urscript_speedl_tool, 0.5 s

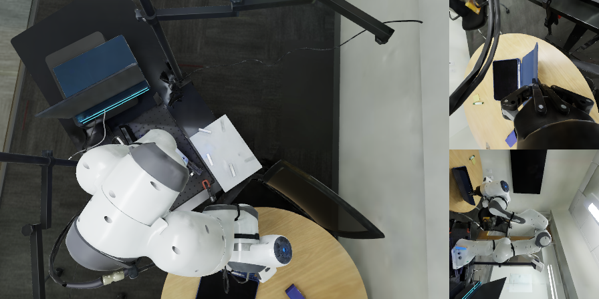R 29 951 -301, -37 88 -31, 24 41 88, 4. Camera 1067, -1 99 12, 100 1 0

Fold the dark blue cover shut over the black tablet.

speedl(in_tool([0.004, -0.065, -0.011, -0.16, -0.01, -0.05]), a=5)
rq_move(254)
